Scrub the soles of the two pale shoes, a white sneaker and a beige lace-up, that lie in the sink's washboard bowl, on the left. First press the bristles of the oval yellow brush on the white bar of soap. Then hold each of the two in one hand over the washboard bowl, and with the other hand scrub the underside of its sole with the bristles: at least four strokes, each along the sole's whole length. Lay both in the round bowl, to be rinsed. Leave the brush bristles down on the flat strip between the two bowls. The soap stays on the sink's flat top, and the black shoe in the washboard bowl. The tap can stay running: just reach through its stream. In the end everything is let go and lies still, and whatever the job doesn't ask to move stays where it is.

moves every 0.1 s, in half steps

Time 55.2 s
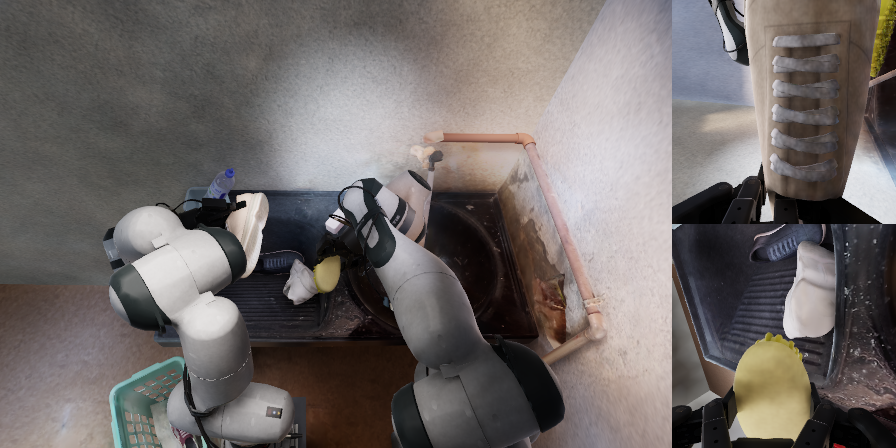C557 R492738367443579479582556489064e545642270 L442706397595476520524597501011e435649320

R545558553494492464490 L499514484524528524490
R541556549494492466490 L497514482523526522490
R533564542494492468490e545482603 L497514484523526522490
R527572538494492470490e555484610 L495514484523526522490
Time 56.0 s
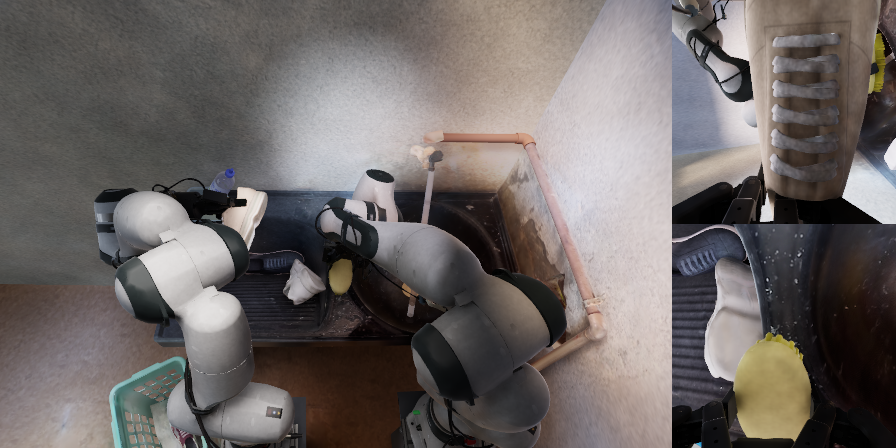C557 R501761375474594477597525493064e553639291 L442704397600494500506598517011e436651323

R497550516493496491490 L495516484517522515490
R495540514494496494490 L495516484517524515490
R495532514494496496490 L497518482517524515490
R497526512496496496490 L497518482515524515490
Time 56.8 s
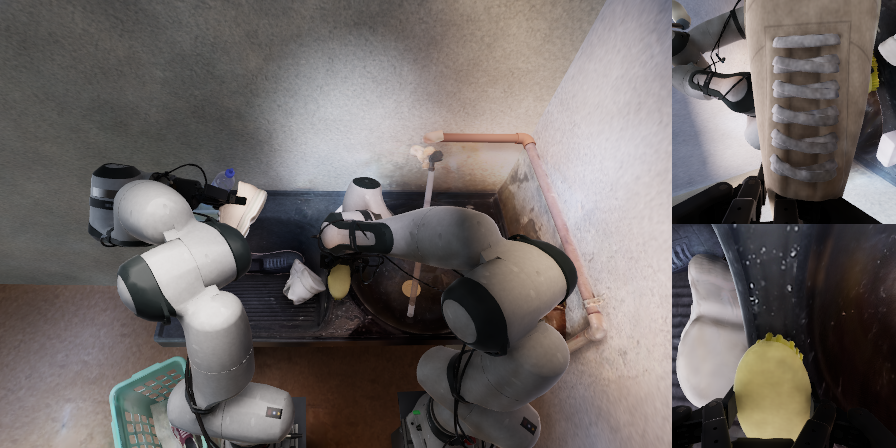C557 R501772375482595474598517494064e565641308 L442703397599510487494595532011e436651324

R503518510498496494490 L495518484515524515490
R503514510 L495518484515522515490
R505508510 L497518484513522515490e499508512
R507508511 L497522484509518511490
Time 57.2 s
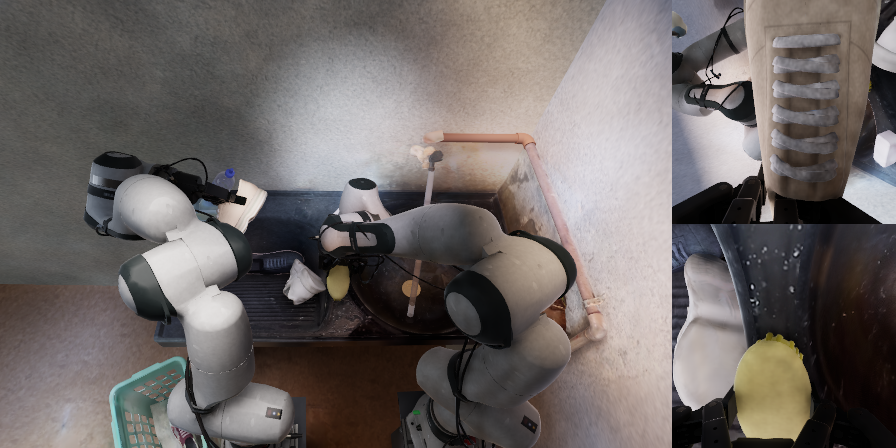C557 R500773375483595474599516494064e567641311 L442702396597517481491592538011e437651324

R509506509 L495522486506514506490
R509506509 L493522487504510504490
R509506509 L491522487504508504490
R510506507 L489522487504508502490
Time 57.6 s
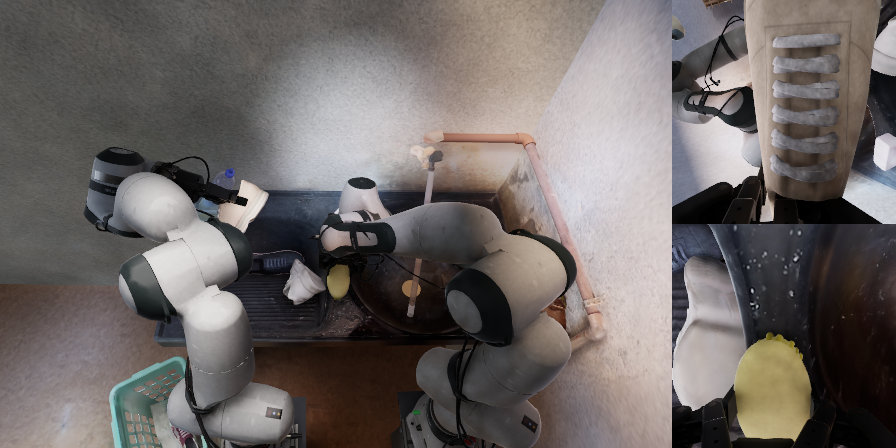C557 R500773376484595474599515495064e567642312 L442702396596519479490592539011e437651324

R508506503 L491520489502506502490
R506506498 L494514496
R506506494 L498510498
R506506494
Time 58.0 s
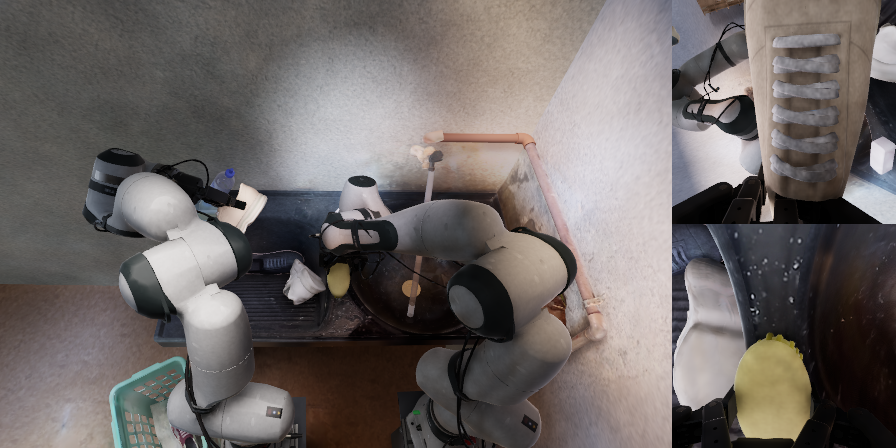C557 R500773377484595474599515495064e568642313 L441705395595520477490591540011e436652325

R507506492
R507506492 L500496498
R507506492 L500494496
R507506492 L500494496
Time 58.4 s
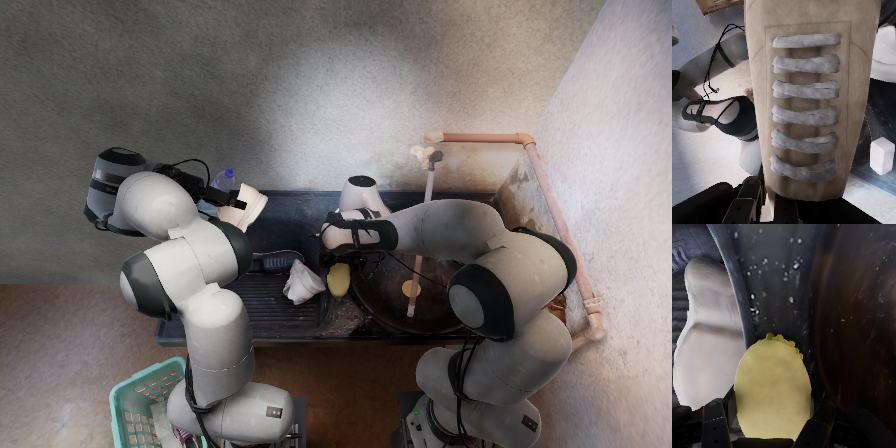C557 R500773377484595474599515495064e569642313 L441705395595521477490591540011e436652325

R507506492 L498496496
R507504492
R507504492
R507504492
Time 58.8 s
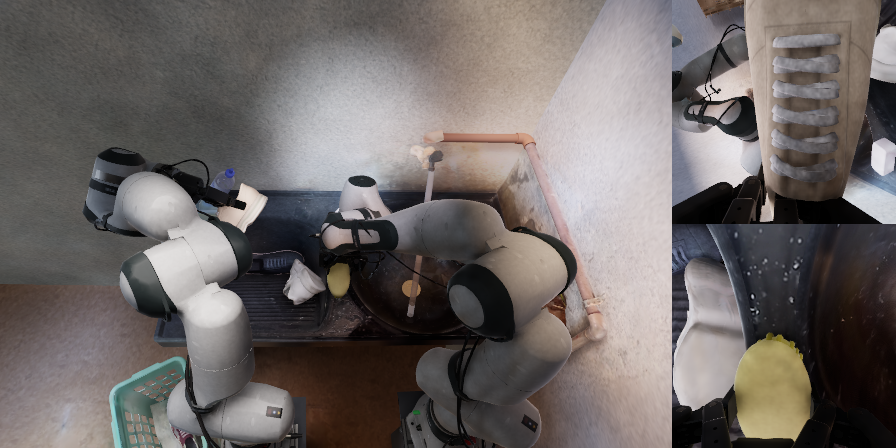C557 R500773377484595474599515495064e569642314 L441705395595520477491591540011e436652325

R507504492
R507504492
R507504492
R507504492498500500526
R507504492498500500526
R507504492498500500526
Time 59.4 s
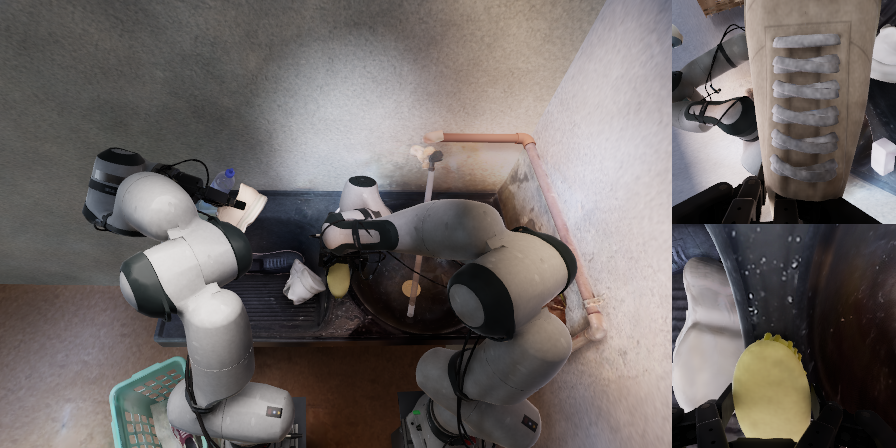C557 R500773377484595474599516495072e569642314 L441705395595520477491591540011e436652325

R504502494500500500518
R500498498500500498509
R500496500
R500496500
R500496500
R500496500
R500496500
R500496500
R502496502
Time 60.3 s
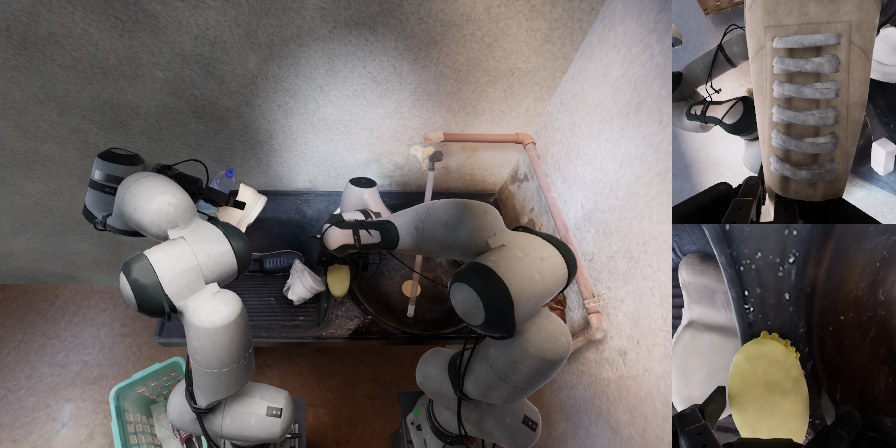C557 R501774376484595473599515495090e569642314 L441705395595520477491591540011e436652325

R502478502
R502460500
R500432500
R498410500
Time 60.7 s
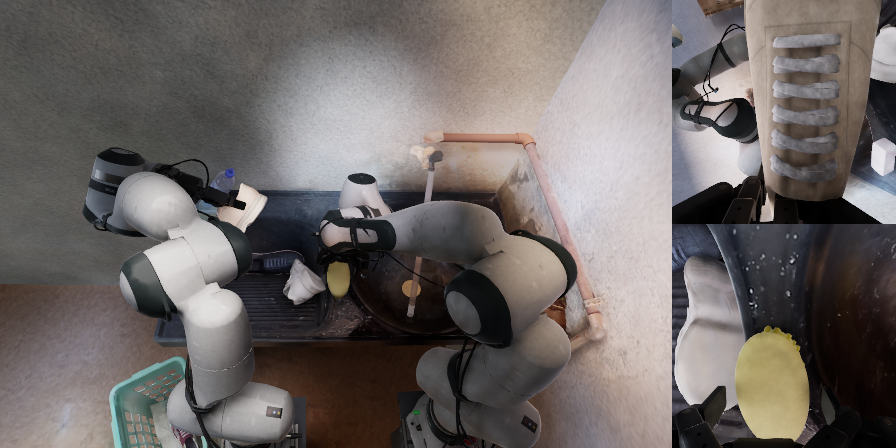C557 R501771376485595473599514494090e567641311 L441705395595520477491591540011e436652325

R500408500
R514406499504498502500
R524406496506498500500
R534408494508498501500
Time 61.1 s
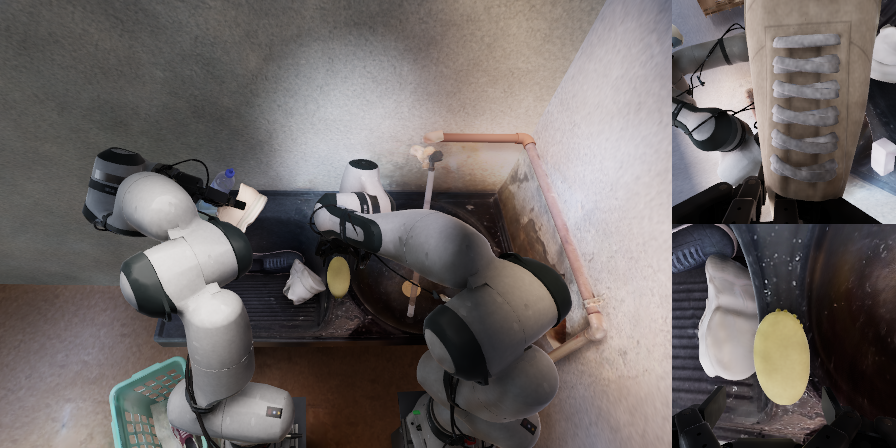C557 R502756376485595473599514494090e556639296 L441705395595520477490591540011e437652325

R553414494514498499500 L516502497502502502490
R565420492516498499500 L532506496504504504490
R573428489518498499500e444520376 L545508493506506504490
R581442483520498499500 L567512490511506509490
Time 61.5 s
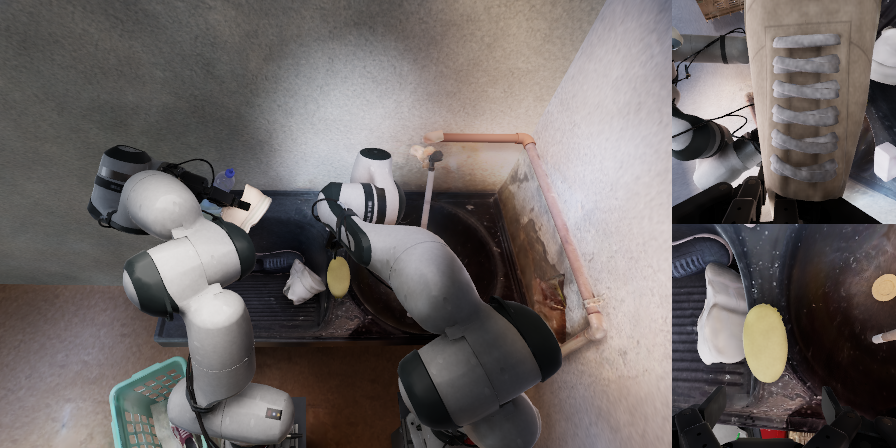C557 R511744376488597479599512496090e547640279 L445706394594522473490591540011e438652325

R588454478520498501500 L583514488515506511490
R590462476520498501500 L593514482519508511490
R590470476520498501500 L600512477519508509490
R586474476520498501500 L600512475521508509490
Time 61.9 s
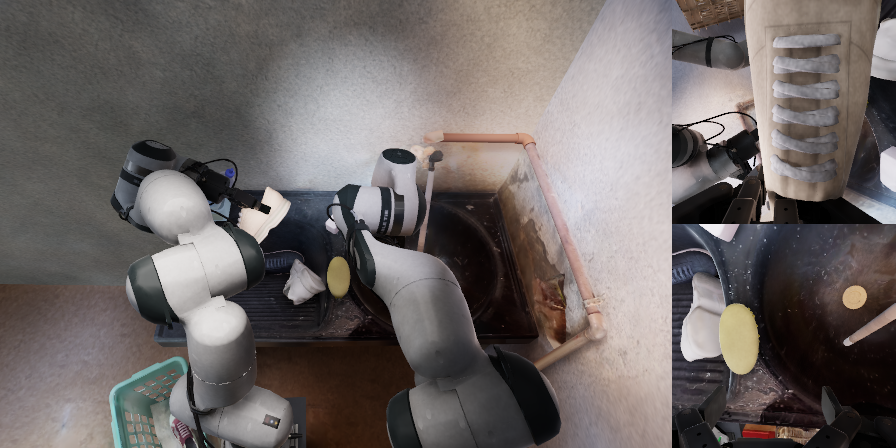C557 R524737373491599489600509497090e543644265 L458708393590529469487588545011e443648319

R584476476518498501500 L598514475521508509490
R564486478514498503500 L576508479518506507490
R565486480514498503500 L576508479518506507490
R569486481514496503500 L577510481520506507490
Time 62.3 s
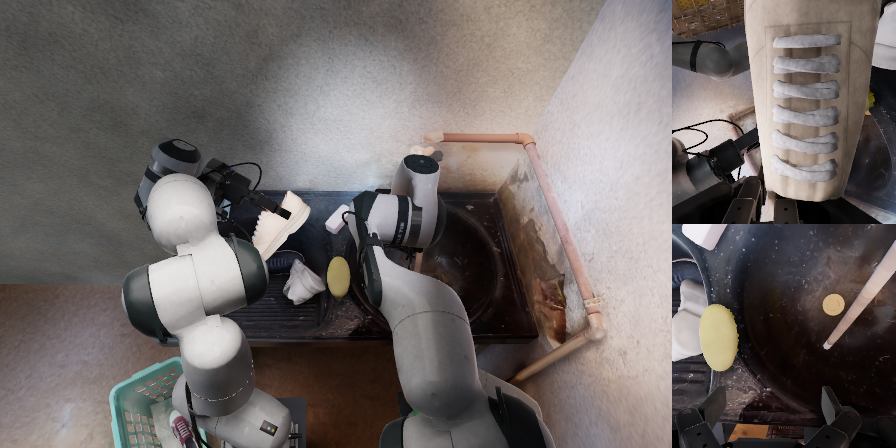C557 R535732371492600497600508498090e540648254 L471711391587536466485585551011e445644312

R577484481516496503500 L587512482519506509490
R565488482514496503500 L573508483518506507490
R569488481514496501500 L577506483517506509490
R573486481514496499500e501526452 L579508483517506511490
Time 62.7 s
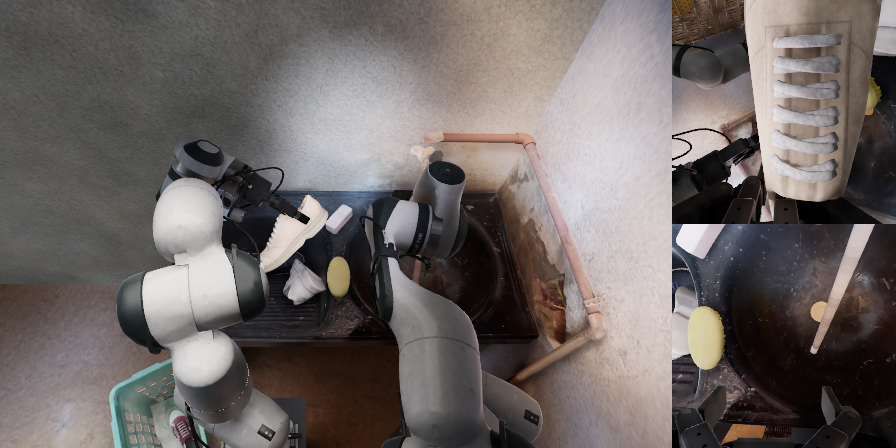C557 R543729369492600503600508499090e539652248 L481713389584541464485581557011e446642307

R585484482516496497500e503528452 L587508484517506511490
R569490485512496499500 L573504487515504509490
R571490487514496499500 L575504487515504509490
R577490487516496497500 L577506487515504511490
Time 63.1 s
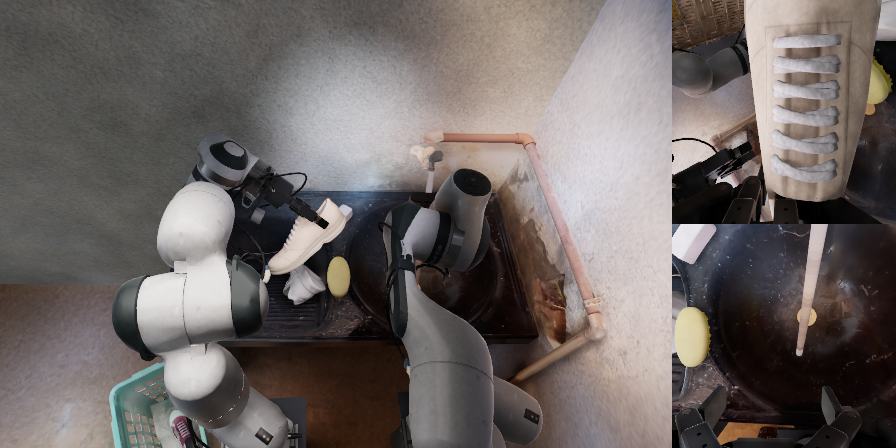C557 R553725367493599510600507500090e539656241 L493715387580547462484577562011e446640303

R587486488518496495500 L585508488517506513490
R575490493516496497500 L569506489515504511490
R577490493516496497500 L573506489515504511490
R585490494516496495500 L575508491517504511490
